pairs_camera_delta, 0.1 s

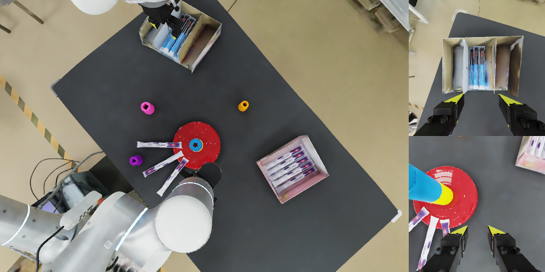R -15 145 759, 6 -3 100, 74 67 -3, 34. L -119 -329 710, 0 5 100, 86 51 -3, 59. Camera 845, 0 -5 -100

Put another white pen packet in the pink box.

R: position x=-42 y=+5 z=+5 rotation rx=+0.2 ry=+1.0 rz=-2.3 grip=+1 | L: position x=+0 y=+0 z=+0 grip=+1
